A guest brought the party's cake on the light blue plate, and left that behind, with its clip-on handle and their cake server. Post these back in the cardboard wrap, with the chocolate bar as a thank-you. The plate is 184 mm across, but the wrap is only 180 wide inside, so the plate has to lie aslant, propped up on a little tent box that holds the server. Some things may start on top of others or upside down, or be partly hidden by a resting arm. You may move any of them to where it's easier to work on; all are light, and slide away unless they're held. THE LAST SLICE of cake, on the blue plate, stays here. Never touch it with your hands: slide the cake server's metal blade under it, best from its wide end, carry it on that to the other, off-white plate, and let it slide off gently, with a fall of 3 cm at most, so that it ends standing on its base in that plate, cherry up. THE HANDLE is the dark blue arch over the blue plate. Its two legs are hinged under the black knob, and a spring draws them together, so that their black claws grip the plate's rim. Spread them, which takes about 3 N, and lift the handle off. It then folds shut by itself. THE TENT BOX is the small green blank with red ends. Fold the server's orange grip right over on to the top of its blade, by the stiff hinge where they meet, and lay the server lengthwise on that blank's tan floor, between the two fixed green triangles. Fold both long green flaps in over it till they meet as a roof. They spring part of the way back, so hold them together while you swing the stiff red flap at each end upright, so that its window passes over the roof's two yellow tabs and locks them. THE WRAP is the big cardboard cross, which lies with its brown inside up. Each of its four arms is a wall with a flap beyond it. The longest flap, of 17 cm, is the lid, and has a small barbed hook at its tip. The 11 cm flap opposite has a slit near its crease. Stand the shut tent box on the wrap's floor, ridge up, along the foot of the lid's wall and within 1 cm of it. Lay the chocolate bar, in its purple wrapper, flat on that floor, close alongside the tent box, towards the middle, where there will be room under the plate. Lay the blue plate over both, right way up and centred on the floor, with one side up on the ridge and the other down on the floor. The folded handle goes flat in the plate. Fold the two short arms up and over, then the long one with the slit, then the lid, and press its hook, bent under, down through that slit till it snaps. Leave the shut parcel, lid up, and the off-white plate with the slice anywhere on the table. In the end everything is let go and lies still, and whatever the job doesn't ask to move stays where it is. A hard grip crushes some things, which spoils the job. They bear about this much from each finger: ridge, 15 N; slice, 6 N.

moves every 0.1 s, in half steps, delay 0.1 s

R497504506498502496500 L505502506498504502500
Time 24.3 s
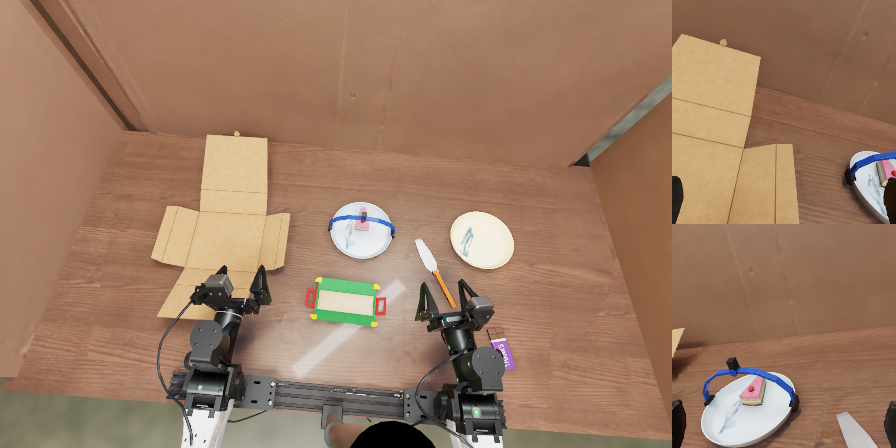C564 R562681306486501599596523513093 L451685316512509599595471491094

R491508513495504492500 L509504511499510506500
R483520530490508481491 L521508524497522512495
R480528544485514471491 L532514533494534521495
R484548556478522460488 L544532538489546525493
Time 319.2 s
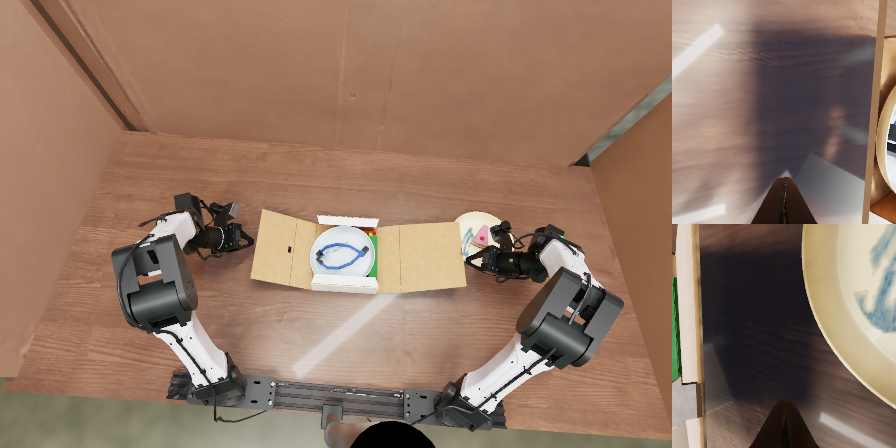C564 R593718331443576531579561498000 L446721345564574523576436496000

R469510493493502511500 L522498498
R461502494493502509500 L532494495
R452494499495502507500 L544486494
R448476501497502506500 L550472495
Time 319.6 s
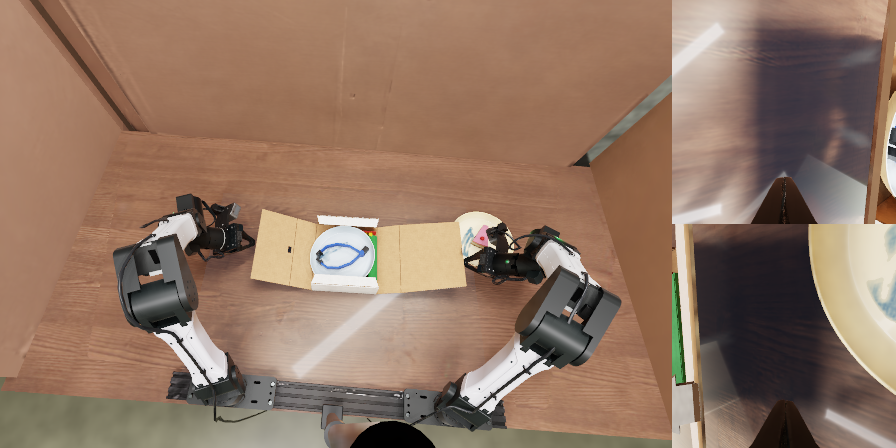C564 R590719330441575529578563496000 L448723345564574523576435498000

R452460503498504504500 L546456499
R456442503500504504500 L540444502506500503500
R454436501499504506500 L538440502508500503500
R448432499499504506500 L542440498506500503500
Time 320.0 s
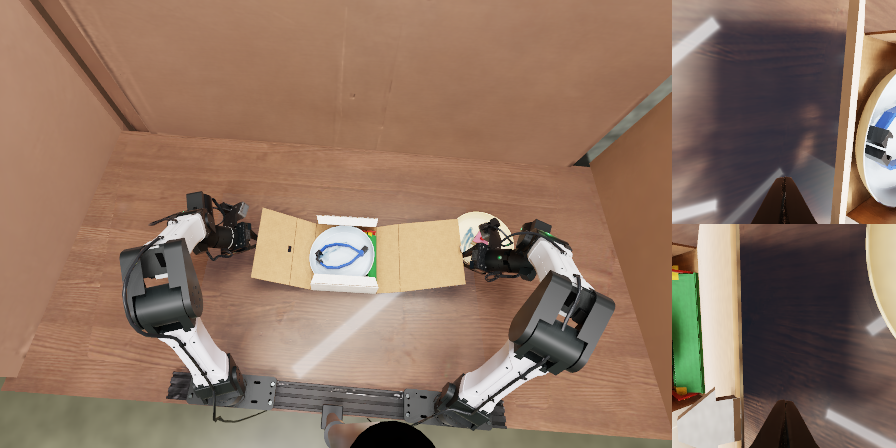C564 R584714331442576529579562497000 L454719345564573522576434498000

R442432500497504506500 L546440495
R436430503497504506500 L550442493
R432430503497504506500 L551442491
R432430503497504506500 L553444491
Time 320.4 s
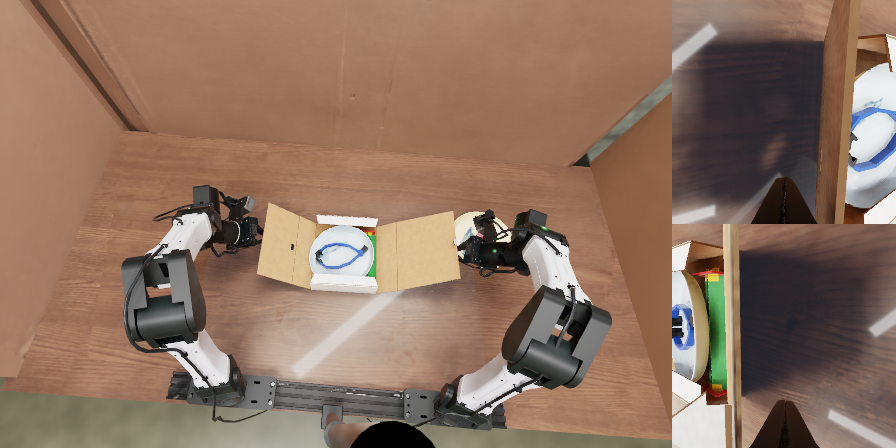C564 R576704332442576529579562498000 L459712346564573524576435497000

R432430505499504506500 L554446492
R430434507499506506500 L554448492
R429436509499506506500 L554450492
R428442505496506504500 L553450491
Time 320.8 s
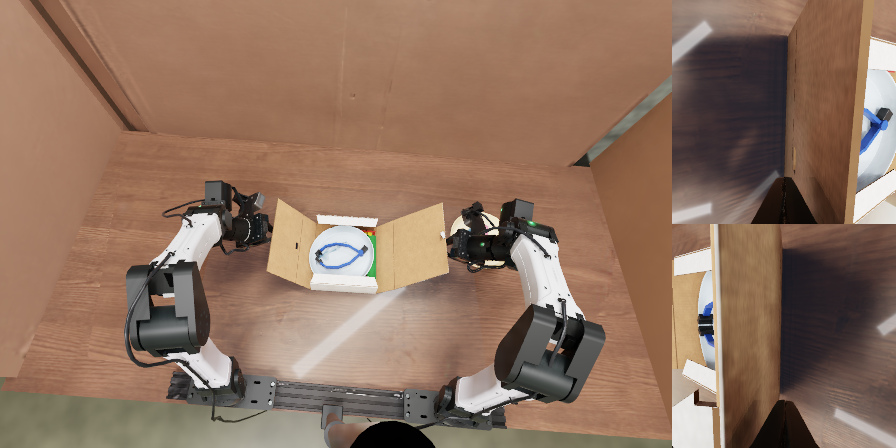C564 R565695332441575529578563498000 L467707345564573523576435498000

R430448505496506504500 L551452491
R436458505498506502500 L549456491506500501500
R440466504500506502500 L547460489506500501500
R440476504500508502500 L547462491508500503500
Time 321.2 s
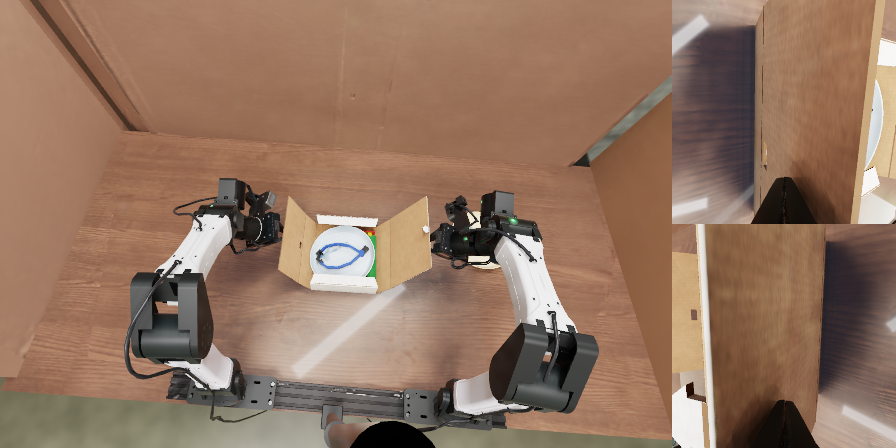C564 R554689332440575528577563498000 L474703343564574521576435499000

R439486498498506504500 L549464489508502501500
R439506492492506505500 L549466489508502501500
R439524492490506503500 L549468489506500501500
R443536492490506503500 L547470489506500501500
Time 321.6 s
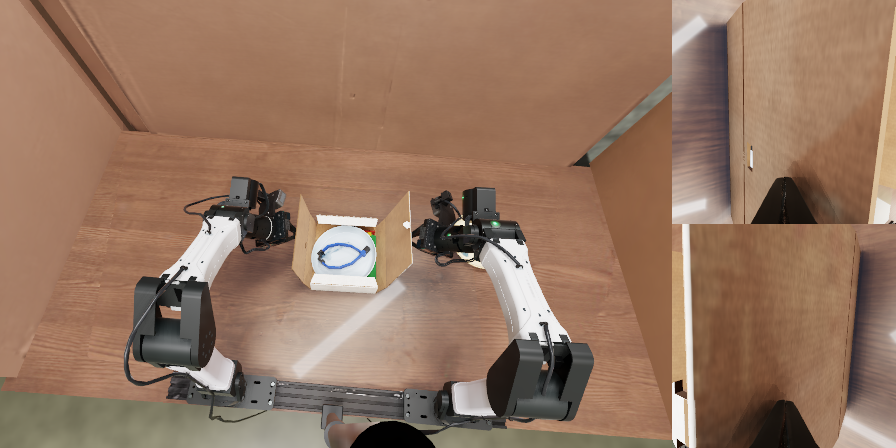C564 R544687333440574531577563500000 L481701343564574521576435498000

R447540489490506501500 L545470491506500501500
R457542488488506501500 L543472492508500501500
R463542490490506501500 L543472492508500501500
R471540491490506501500 L535472492508502501500
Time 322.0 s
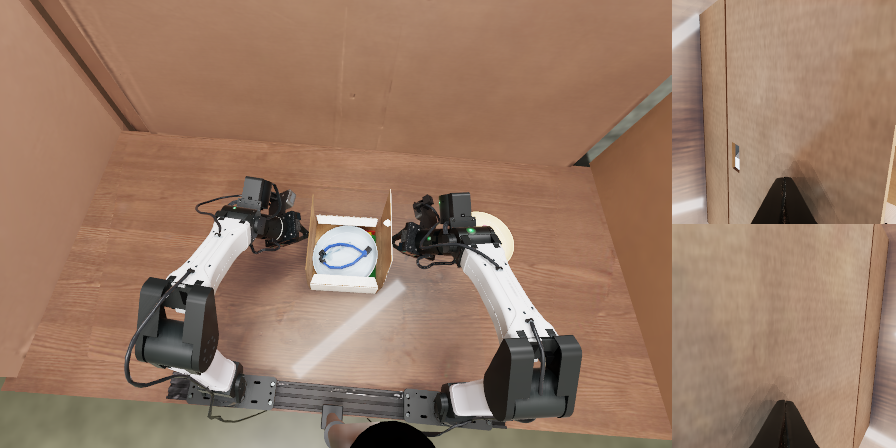C564 R536692334439573531577564500000 L487700342564574521576435499000

R475540491490506501500 L527474493508500501500
R481534490490504499500 L546472493509502505500
R487530489490504499500 L568472493511502509500
R491526491490502499500 L580484494511502511500
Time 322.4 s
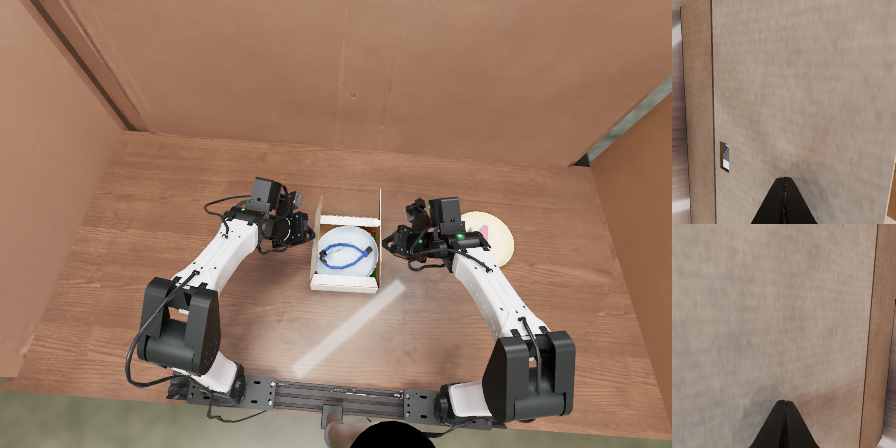C564 R532695334440573532577564498000 L492700341562576520577436500000

R493524491490502499500 L579496502511500509500
R493522493492502499500 L567516507511498511500
R495522492492500499500 L557536508507496513500
R495522492492500499500 L537532504503496514500
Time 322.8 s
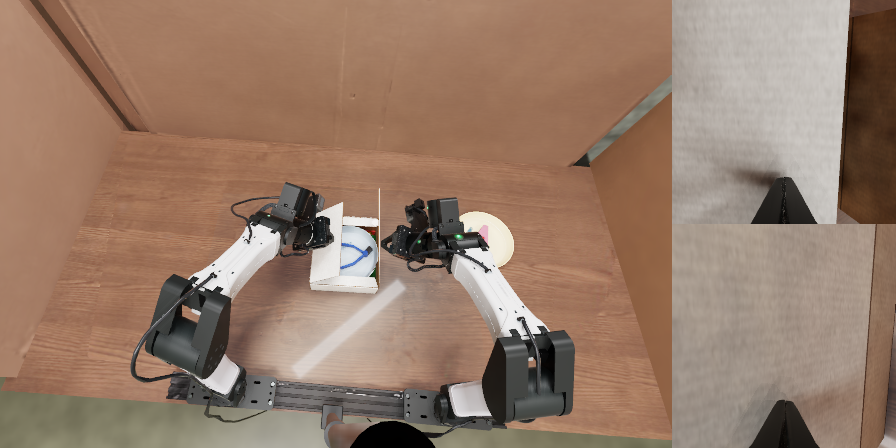C564 R532695334440573532577564497000 L504702340560577522579439495000

R495522492492500499500 L524536502503496514500
R495522492492500499500 L519536504505496514500
R495522492492500499500 L517540504505498514500
R495522492492500499500 L510536499503498514500
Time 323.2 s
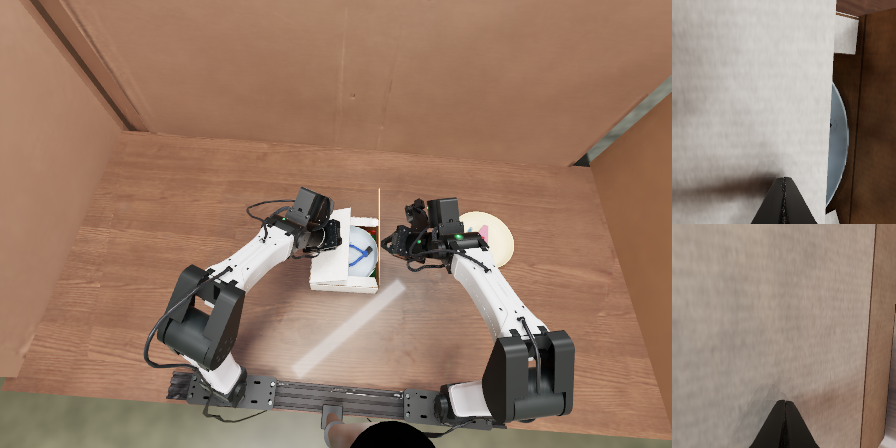C564 R532695334440573532577564497000 L508707341557579523582443496000

R495522492492500499500 L504534498503498514500
R497518494494500501500 L502534498503498512500
R500510496 L502536496503498512500
L499536492501498512500
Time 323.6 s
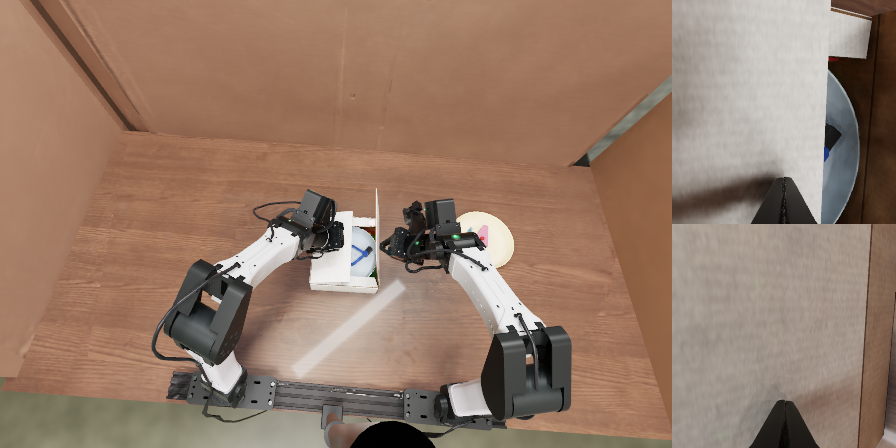C564 R531698333440575529577564496000 L509710342555580523583444496000

L499534490501500512500
L499536490501500512500
L497536490501500512500
L497532490501500512500
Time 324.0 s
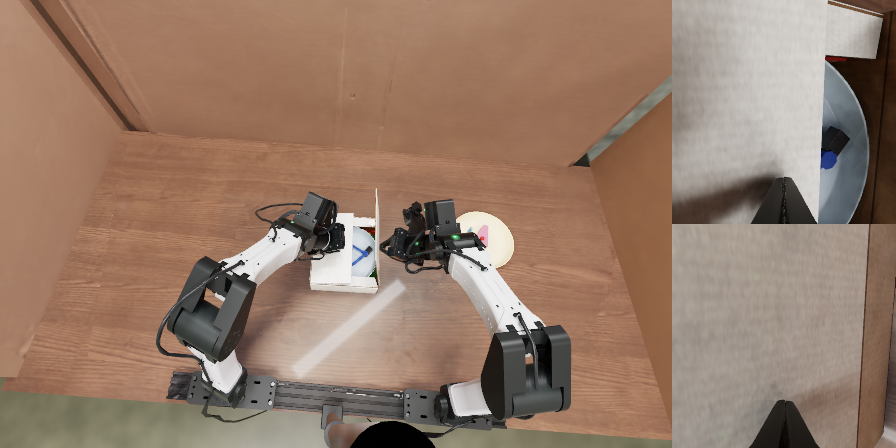C564 R531698332440575529577564495000 L510713342554581523583445496000

L497526490501500510500
L495524490501500510500
L495522490501500510500
L495522490501500510500
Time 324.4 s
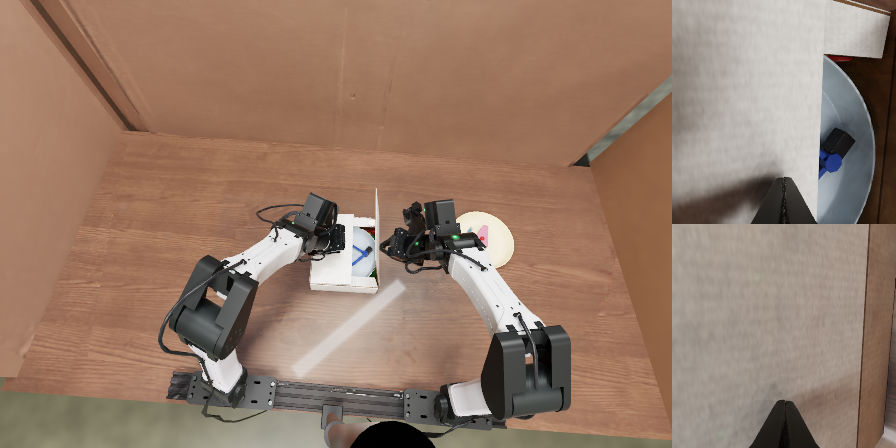C564 R531698332440575529577564495000 L510714342554581523584445496000

L495522490501500510500
L495522490501500510500
L497522490501500510500
L495522490501500510500
L495518490501500510500
L495516490501500508500
L497514492501500508500
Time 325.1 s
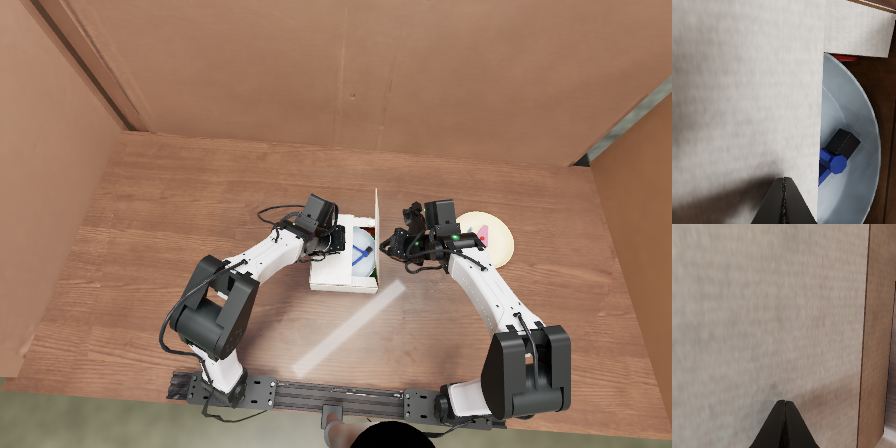C564 R531698332440575529577564495000 L510715342553581524584446495000

L497514492501500506500
L497514492501500506500
L497514492499500506500
L497514492499500506500
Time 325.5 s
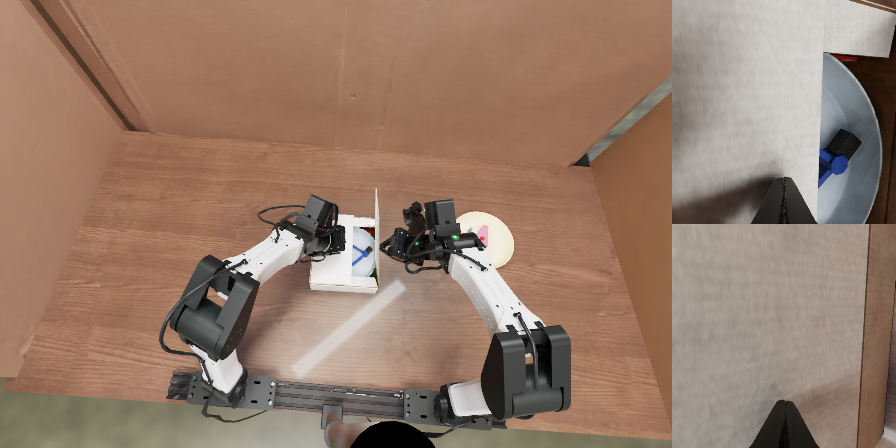C564 R531698332440575529577564495000 L510715342553581524584447495000

L497514492501500506500
L497512492501500506500
L497512492501500506500
L497512492499500506500
L497512492499500506500
L497512492501500506500
L497512492501500506500
L497512492499500506500
L497512492499500506500
L499504492501500506500
L499496492501500506500
L493480493
L485464493500500502500
L462454504505500493500
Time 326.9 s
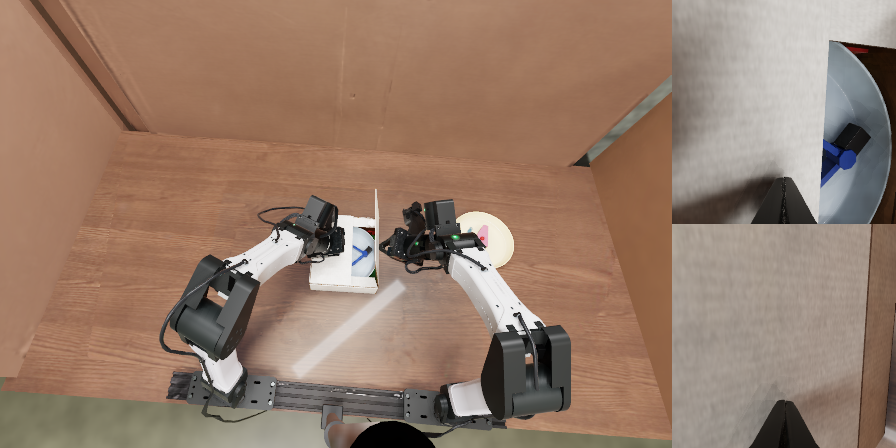C564 R531698332440574529577564496000 L509716340551583522585448497000

L437450514509500485500
L419450516510502481500
L418452508510506479500
L426452502510510477500
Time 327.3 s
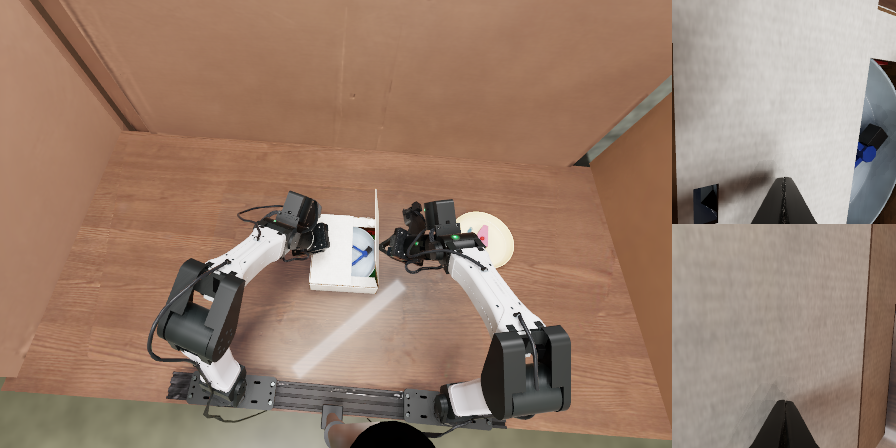C564 R531698332440574529577564496000 L498714342554581522583444502000

L428452499510512477500
L444474500512514479500
L460494498514514480500
R498500500 L487522495513514487500
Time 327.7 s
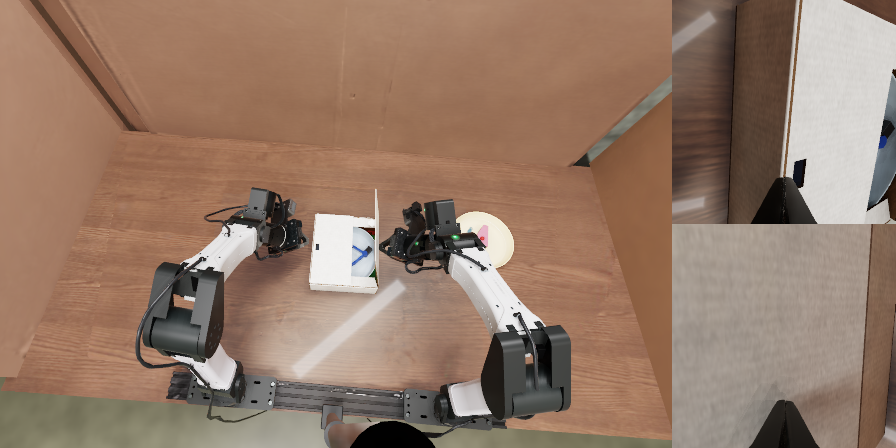C564 R531698332440574529577564496000 L484713343561576522577437503000

L502548496511510491500
R473490509500502496500 L515550492506508495500
R449482515499502494500 L521540486500506498500
R428482523501502486500 L523512494
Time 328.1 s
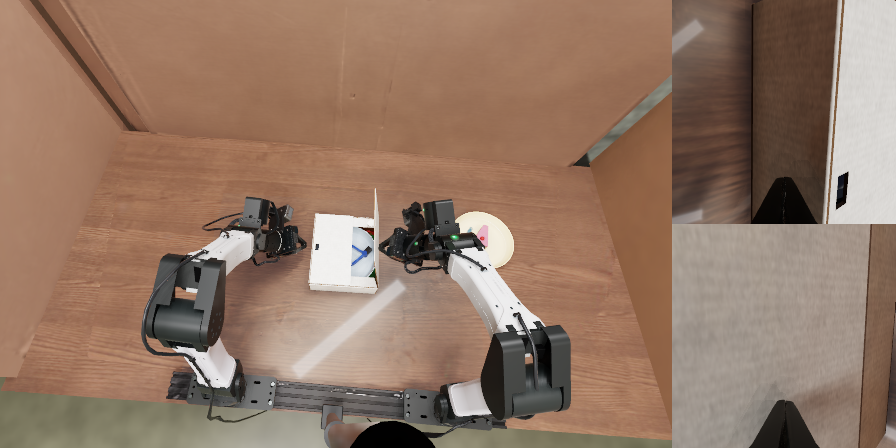C564 R530698332440575528577564495000 L483720343565572524575433498000

R421482532502504482500 L528500495
R423492534502506478500 L529498493
R425500532501506474500 L529496491500506496500
R429512529499506474500 L527496487500506496500
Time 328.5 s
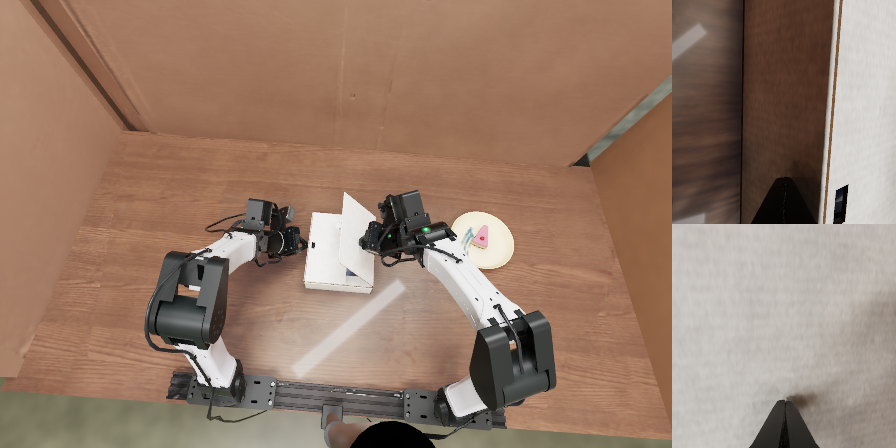C564 R517697336446580527582557496000 L484721344564573525575434497000

R431520531501506474500 L525496487500506496500
R435530529502506476500 L525496487500506496500
R438536526504506478500 L523496488500508496500
R454544519504506481500 L523496488500508496500
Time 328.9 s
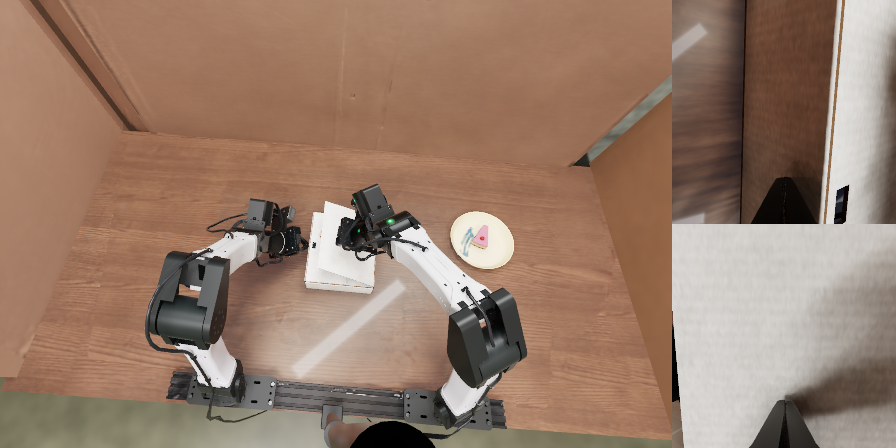C564 R504701339455586526588548495000 L485721344564573525575434498000

R465546516504506483500 L523496488500508496500
R477538514505506487500 L523496488500508496500
R485532514503506492500 L523496488500508496500
R489526513505504493500 L523496488500508496500
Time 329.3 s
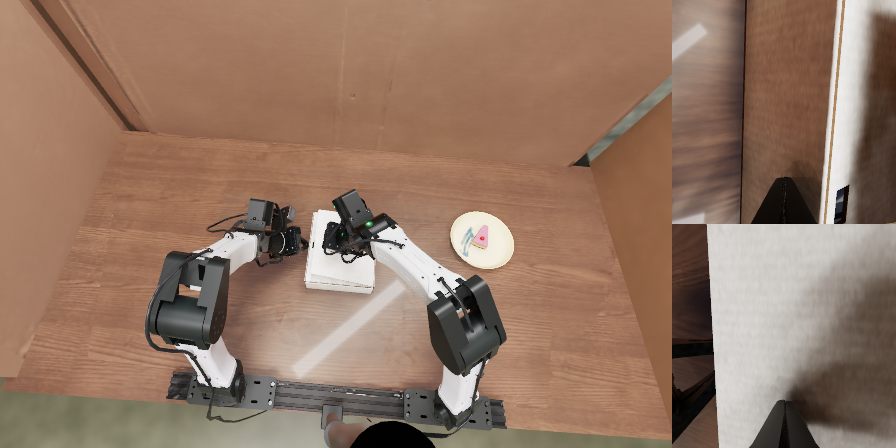C564 R499708339460588526590542494000 L485721344564573525575434498000

R493528509503502494500 L521496488500506496500
R496536504501502492500 L517496490500506496500
R500542500501502492500 L510496495
R502538498499502492500 L508496495
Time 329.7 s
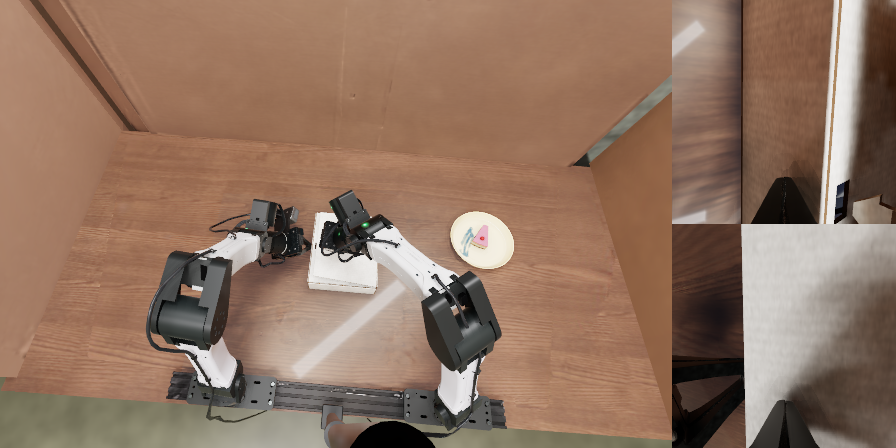C564 R497710341459587528590544495000 L487721343565573524575434496000

R505540493499502490500 L508496495
R505542493497502490500 L508496495
R505544493497502490500 L506496495
R505544491497502490500 L506496495
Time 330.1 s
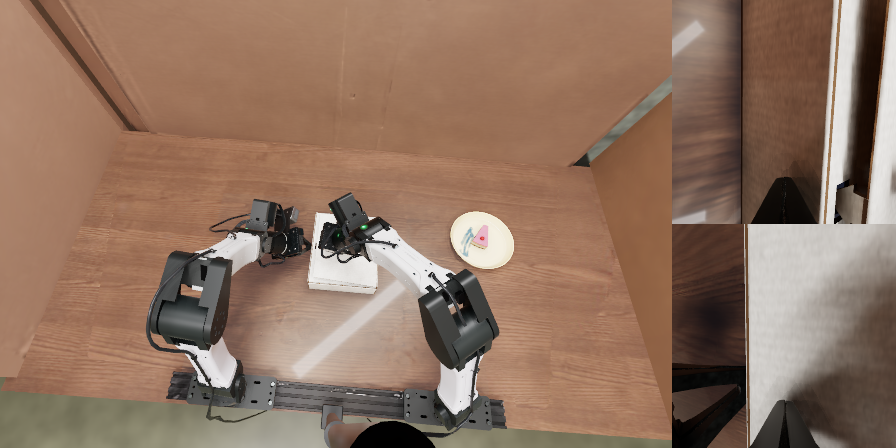C564 R496713342459587529589544495000 L487721343565573524575434496000

R505544491499502490500 L508496495
R507544489497502488500 L506496495
R509544487495502488500 L506496495
R509544487495502486500 L506496495
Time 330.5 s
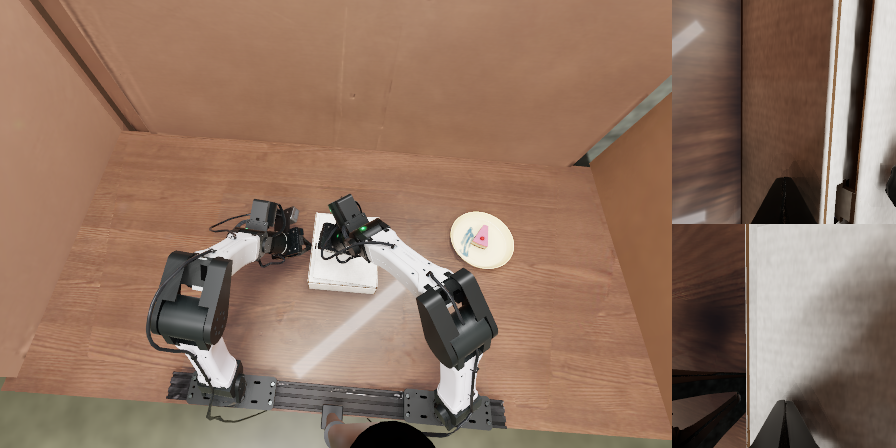C564 R496713343458586530589546495000 L487721343565573524575434496000

R509544487495502486500 L506496495
R509544487495500486500 L506496495
R509544487495500486500 L506496495
R509544487495500486500 L506496495
R509544487495500486500 L506496497
R509544487495500486500 L506496497
R509542487495500488500 L506496497
R509542487495500488500 L506496497
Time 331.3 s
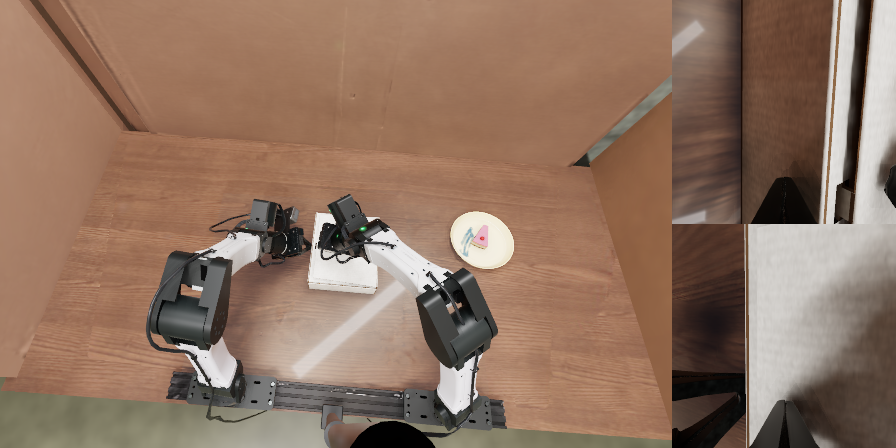C564 R496713343458586530589545495000 L487721343565573524575434496000

R509542487495500488500 L506496497
R509538489495500488500 L504498498
R509534489495500490500
R509534489495500490500
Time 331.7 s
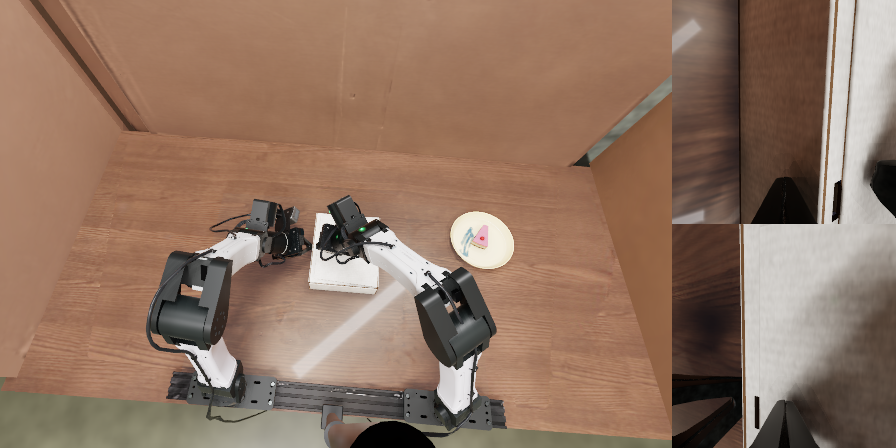C564 R496715342459586530589545495000 L487721342566572523575433496000

R507522489495500490500 L494496499
R507512491495500490500 L486494499
R505482493495500490500 L470482499501500506514
R502452500497500490500 L454470501503498512509
R507430505503500492514 L445448512511496529521
R510406517511498493508 L438422526523494544515
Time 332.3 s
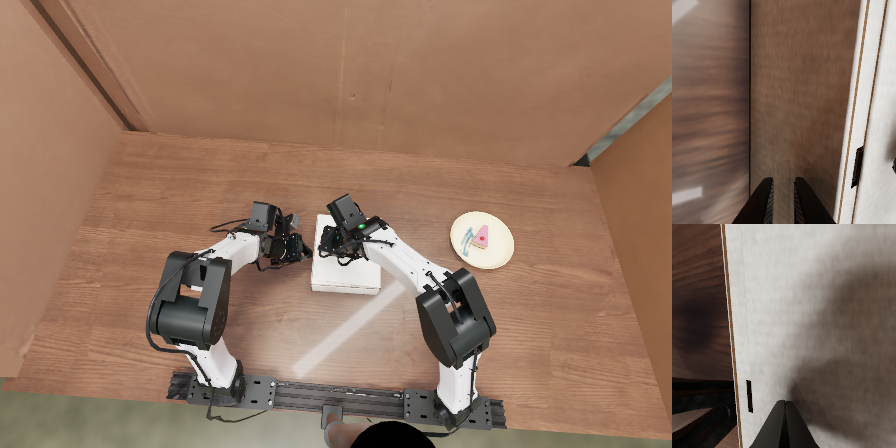C564 R498714339463590523592539492001 L486722336566574513575434500014

R535412508513494487526 L438412543532494553527
R559412504518490482520 L439418549532494557519
R563416506520488482512 L444436540528494553509
R573414509524486479524 L441442536526492554518
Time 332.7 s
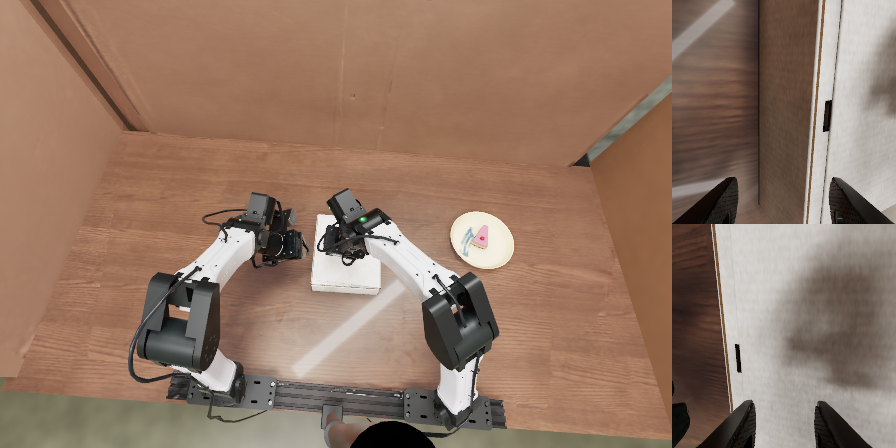C564 R503709335471594518595531493029 L482712334552584514585447497043

R583422504522486476524 L437438533526492554518
R583428502520486476511 L439432536525492552509
R584432497520486476523 L437428537527492551518
R582440494518486476523 L439430536527492549517
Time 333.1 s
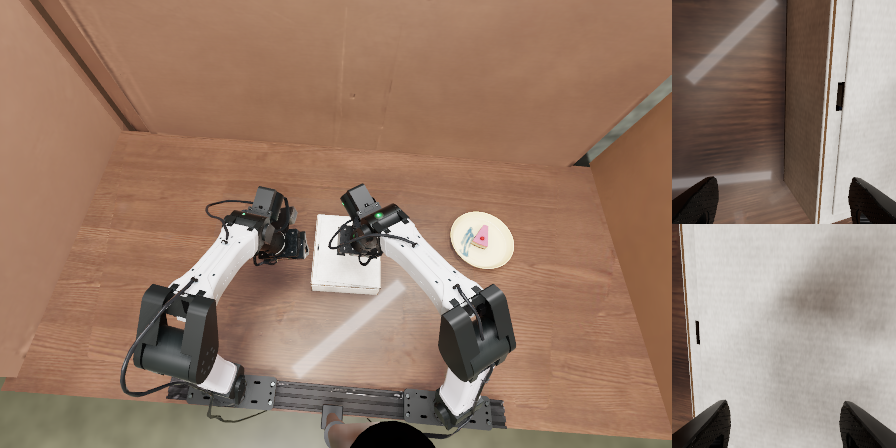C564 R514702334480596520598520500057 L478707333536592514593465495066

R577448490516486476511 L441434534527492547508
R564456493514490480500 L445440536526492540500
R556460496512490483514 L447444534524492536511
R550462495511492485514 L449446533523490532511
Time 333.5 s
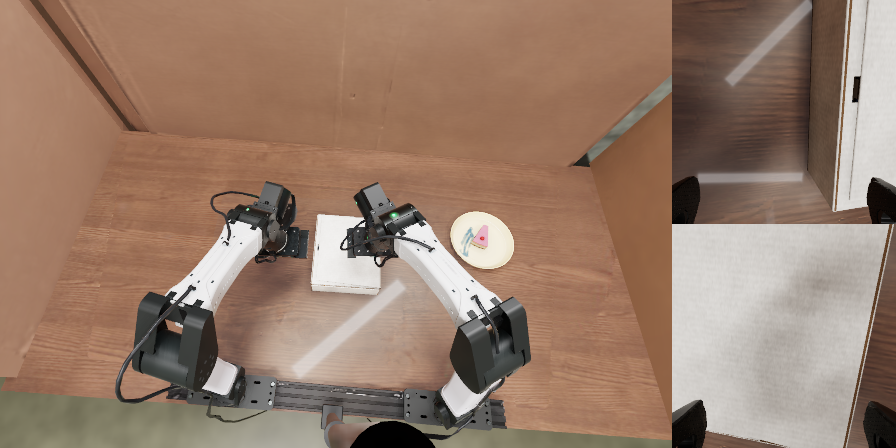C564 R523698332488597521599511506077 L475703332522596516598479493081

R548462495511494485508 L453446533523492530505
R544462496511494487500 L455446533523492528500
R540464496511496489500 L459446532523492526500
R536466498511496491500 L461448532524492522500
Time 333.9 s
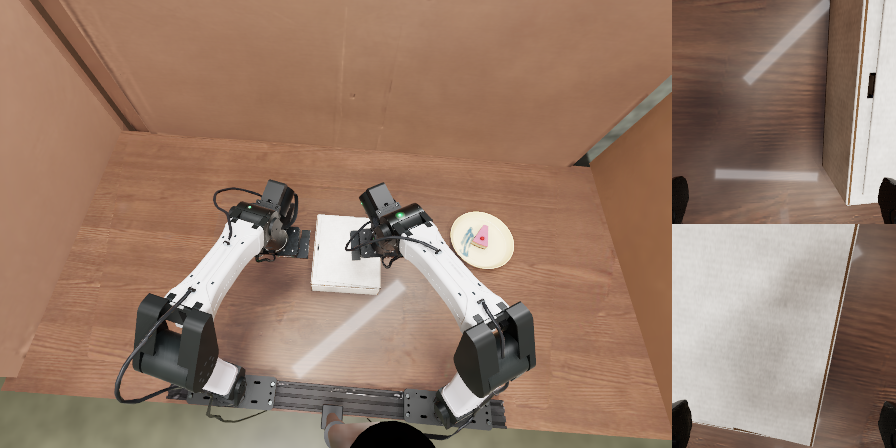C564 R527697331493597521599505509088 L474701332514598516599487492089

R534466497509496491505 L461448530522492522500
R534466497509496491505 L459448528522490522500
R534466497509498491500 L461448530522490522500
R528466499509498493500 L463450530522492520500
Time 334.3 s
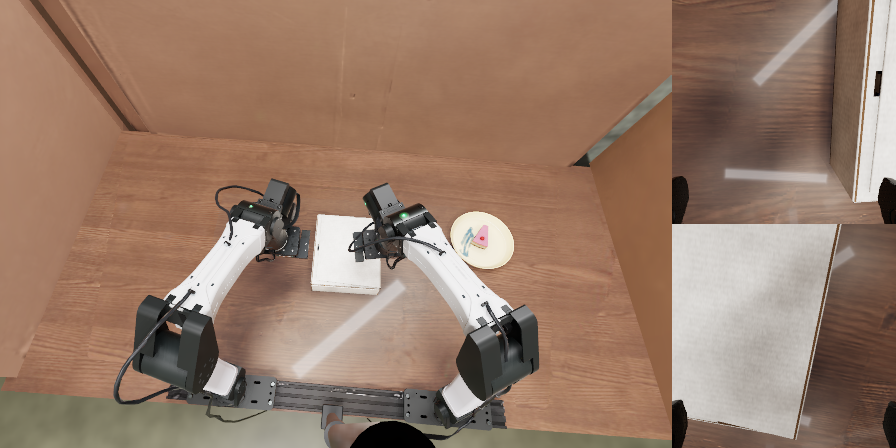C564 R530696330496598521599502511092 L473700332510598517599491492089

R524468500510498495500 L465452530522492516500
R520470500510498497500 L465454530522490514500
R520470500510500497500 L467456530522490514500
R518470500510500497500 L467456530522490514500
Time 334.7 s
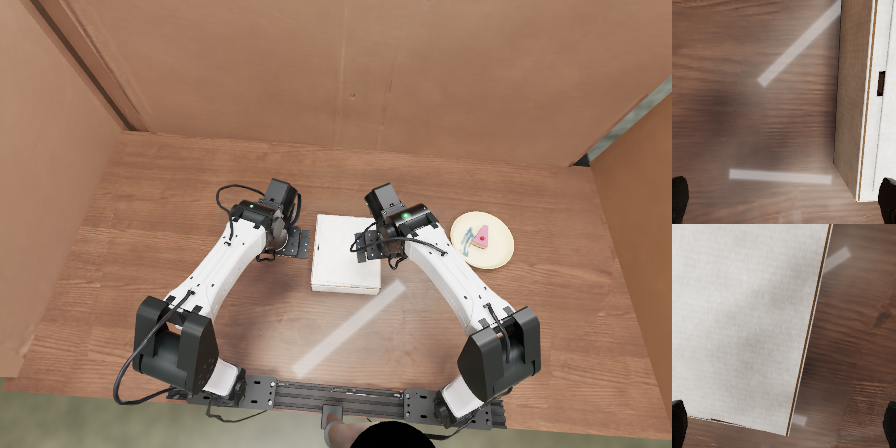C564 R531696330497598522599501512092 L472699332509598518599493491089

R518470502510500497500 L467456530520490514500
R518470502510500497500 L467456530520490514500
R518470502510500497500 L467456530522492514500
R518470502510500497500 L467458530522492514500
R516470500510500497500 L467458530520492514500
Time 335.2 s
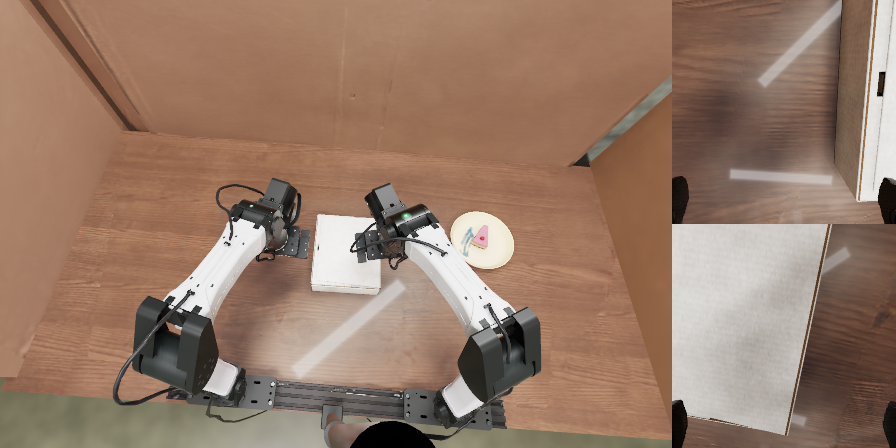C564 R531696330497598522599500512092 L472699332508598518599493491089

R514476501508500497500 L467458530520490514500
R508486499 L467458530520490514500
R506496499 L467458530520492514500
R506496499 L467458530520492514500
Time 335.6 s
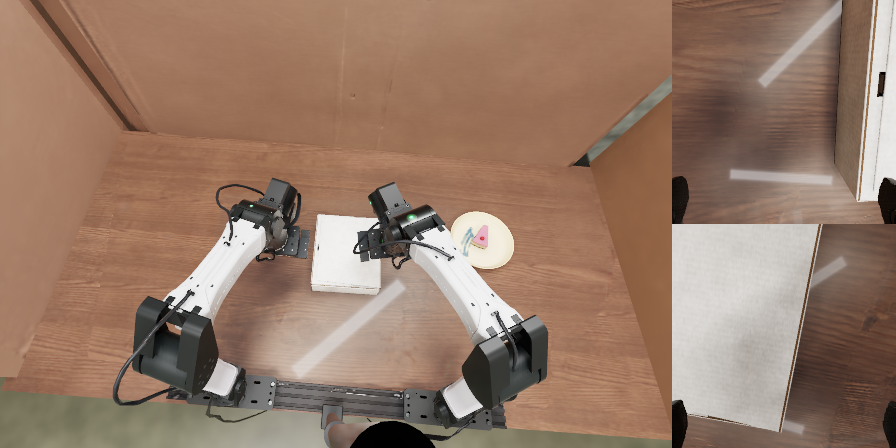C564 R533693330497597525599500512092 L472699332508598518599493491089

R506496499 L467458530520492514500
R506496499 L467458530520490514500
R506496499 L467458530520490514500
R506496499 L470464525517492512500
R504496500 L470472521515492512500
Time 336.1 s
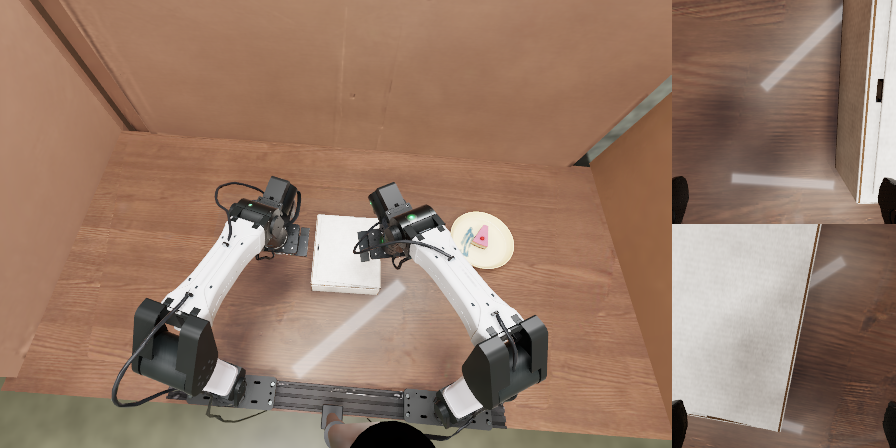C564 R533693330498597525599499512092 L472697333507598520599494492089

R504496500 L472472521515492511500
R502496500 L472472521515492511500
R502496500 L472472519515492511500
R502496500 L472474519515492511500
R502496500 L472474519513492511500
R500496500 L472476519513492511500
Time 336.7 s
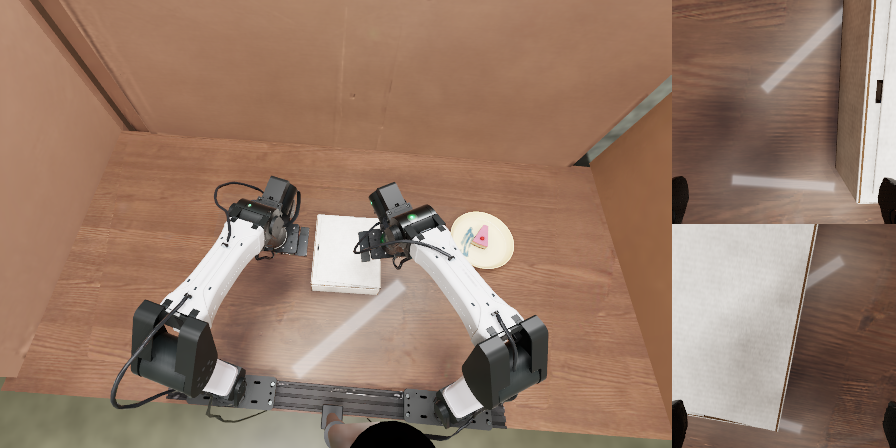C564 R533693330498597525599499512092 L472697333507598521599494492089

L472476521513492511500
L472476519513492511500
L472476519513492511500
L472476519513492511500
L472476519513492511500
L472476519513492511500
L474478519511492511500
L482484516509494507500
